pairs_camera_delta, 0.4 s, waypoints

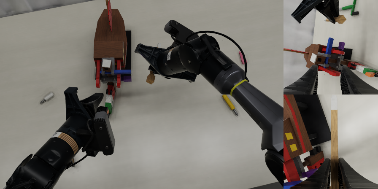R 35 -71 818, -35 5 93, 85 43 30, 9. L -93 22 692, 38 -54 75, 18 84 51, 29. Camera 904, 0 -33 -94

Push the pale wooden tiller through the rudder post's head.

R: position x=-36 y=+20 z=-98 rotation rx=+7.2 ry=-16.8 rz=-2.9 grip=-9 | L: position x=+20 y=-3 z=-26 rotation rx=+14.7 ry=-19.8 rz=+27.4 grip=-3
